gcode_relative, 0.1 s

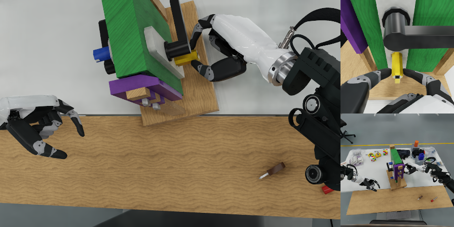R 459 -32 160, -28 83 -49, 95 32 -1, 17, tips -4 117 203, -4 155 208, -13 120 143, -34 125 144, -52 130 146. L 292 159 169, -51 -80 -30, 68 -17 -71, 50, tips 11 100 207, 12 170 214, 20 119 144, 41 125 145, 59 131 146. Camera 317 -162 859, 6 22 -97, 12 -97 -21

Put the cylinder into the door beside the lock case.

T1 G91 G1 X-0.7 Y2.4 Z0.0 A0.0 B0.0 C0.0 S0.0
T2 G91 G1 X0.0 Y0.0 Z0.0 A0.0 B0.0 C0.0 S55.3
